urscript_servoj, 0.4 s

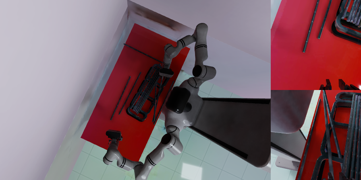R joints 28 59 -119 -119 -80 -77 129, 161 -169 126, -20 38 -90, 97 21 -12, 21. L joints -24 -58 87 80 98 104 -115, 300 407 174, 3 -10 -99, -96 -27 -1, 25. Camera 302 68 1326, 2 -4 -100, -91 -42 0
servoj([0.4932, 1.0367, -2.0734, -2.0735, -1.4001, -1.3399, 2.2475]) # right
rq_move(172) # right
servoj([-0.4197, -1.0121, 1.5271, 1.3970, 1.7076, 1.8223, -2.0151]) # left
rq_move(156) # left

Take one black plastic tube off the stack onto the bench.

servoj([0.4569, 1.1067, -2.1452, -2.0559, -1.5062, -1.2979, 2.2303]) # right
rq_move(167) # right
rq_move(155) # left
